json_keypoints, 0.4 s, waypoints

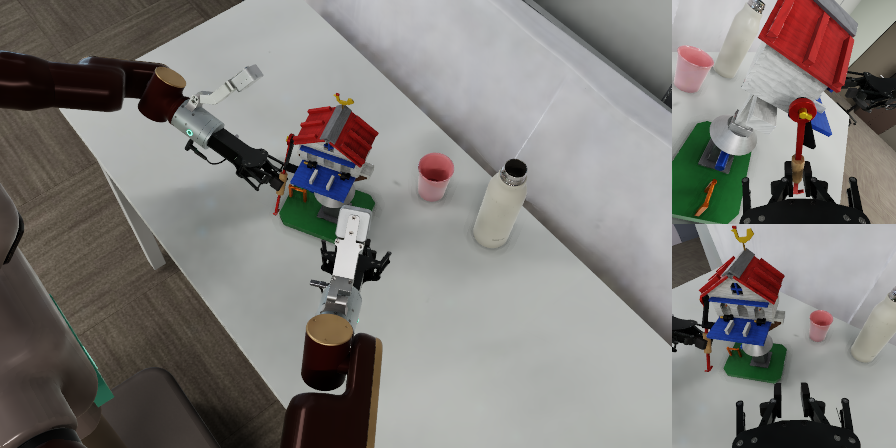R 493 -125 225, 66 58 -48, 66 -75 0, 22. L 483 82 160, 32 -91 -26, -70 -41 58, 12. Camera 154 -519 1218, 30 39 -87, 80 -60 0
{"right": {"points": [413.8, -194.2, 282.9, 479.0, -109.3, 224.8, 506.6, -140.9, 224.8]}, "left": {"points": [445.3, 191.8, 191.3, 472.0, 75.8, 169.3, 494.6, 89.1, 150.5]}}

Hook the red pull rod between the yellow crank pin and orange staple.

{"right": {"points": [413.6, -194.1, 282.8, 478.4, -108.8, 224.7, 506.8, -141.2, 224.7]}, "left": {"points": [456.4, 198.6, 176.4, 491.2, 87.2, 146.5, 506.7, 96.3, 137.6]}}
